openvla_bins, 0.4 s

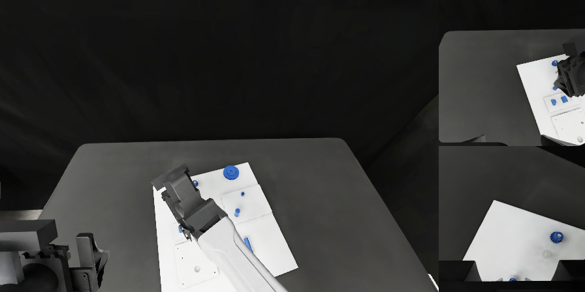R -111 195 581, -43 5 90, 79 -47 40, 29. L -258 217 355, -3 -18 98, 100 -2 3, 74. Camera 642, 1 -63 -77

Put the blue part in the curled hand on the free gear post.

157 107 145 131 136 141 125 128 128 128 128 128 128 254
